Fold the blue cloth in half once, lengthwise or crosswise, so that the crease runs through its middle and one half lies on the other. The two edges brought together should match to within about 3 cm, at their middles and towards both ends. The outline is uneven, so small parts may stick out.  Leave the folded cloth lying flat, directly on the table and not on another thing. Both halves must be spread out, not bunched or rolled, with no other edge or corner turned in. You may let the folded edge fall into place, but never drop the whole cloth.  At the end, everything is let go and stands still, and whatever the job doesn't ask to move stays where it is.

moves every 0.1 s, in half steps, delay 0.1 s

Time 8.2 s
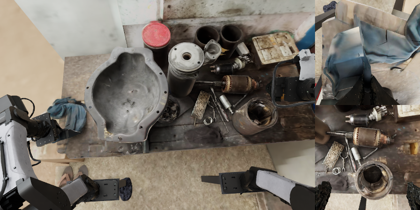C571 R596643315494588546600503507094 L406689289512598514464491593009

L501480562486476492492
L496488562484478496492
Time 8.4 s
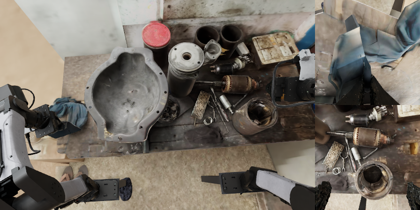C571 R596643315494588546600503507094 L405687295513598514460492591009

L497494560483480498492
L494504561481482501492
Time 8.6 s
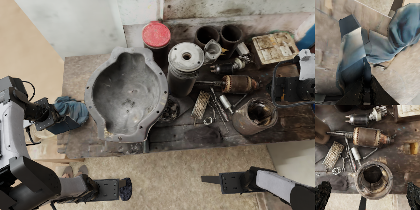C571 R596643315494588546600503507094 L404687302513598513457493590009

L493512560480482503492
L491516554480484503492
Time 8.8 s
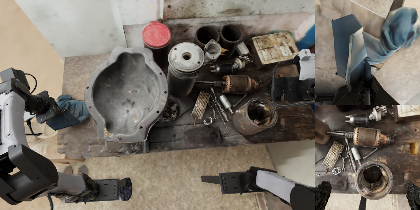C571 R596643315494588546600503507094 L402688308512599512454495589009

L492526553480486503492
L492534553482488504492
